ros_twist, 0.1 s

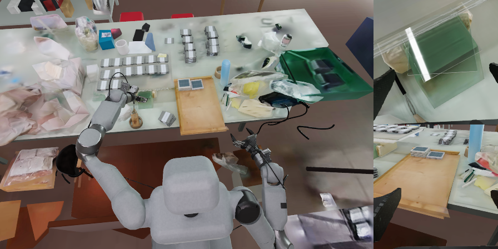R 421 -317 183, 92 29 -25, 30 -95 1, 100. L 787 267 85, 56 -27 -79, -43 -90 0, 100. Camera -122 16 1236, 50 -3 -86, -8 -100 -1

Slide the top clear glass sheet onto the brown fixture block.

right_twist: {linear: {x: 0.000, y: 0.000, z: 0.000}, angular: {x: 0.00, y: 0.00, z: 0.00}}
right_gripper: {position: 0.100}
left_twist: {linear: {x: 0.019, y: -0.001, z: -0.004}, angular: {x: 0.04, y: -0.03, z: -0.01}}
left_gripper: {position: 0.100}
